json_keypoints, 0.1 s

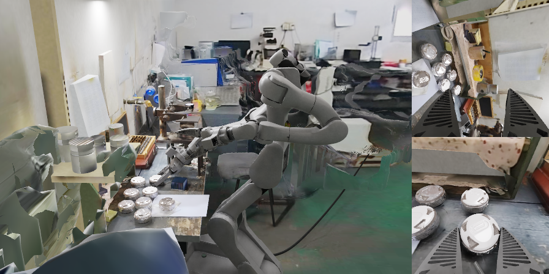R 643 18 26, 67 32 -67, 43 -90 0, 85. L 364 252 362, 94 -2 -35, 35 -3 94, 119. Camera -328 1662 974, 36 -87 -34, -92 -38 0
{"right": {"points": [562.3, -20.2, 106.3, 620.1, 65.9, 26.1, 665.8, -29.1, 26.4]}, "left": {"points": [251.8, 254.1, 403.9, 388.5, 250.3, 426.6, 339.7, 253.8, 296.8]}}

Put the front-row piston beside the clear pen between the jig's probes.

{"right": {"points": [560.4, -21.1, 105.2, 627.0, 46.6, 25.0, 655.0, -11.4, 25.1]}, "left": {"points": [251.8, 254.1, 403.9, 388.6, 250.3, 426.9, 339.6, 253.8, 296.5]}}
